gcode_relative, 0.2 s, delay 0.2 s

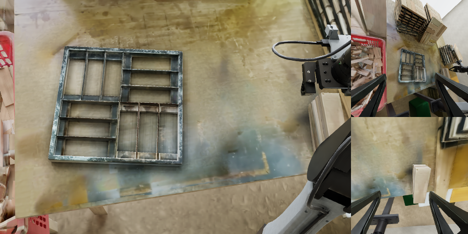R 352 -401 161, 5 -4 -100, -3 -100 3, 97. L 279 309 353, 70 -35 -62, 1 -87 50, 98. Camera -2 4 852, 38 -9 -92, -3 -100 8

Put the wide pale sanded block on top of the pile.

M2
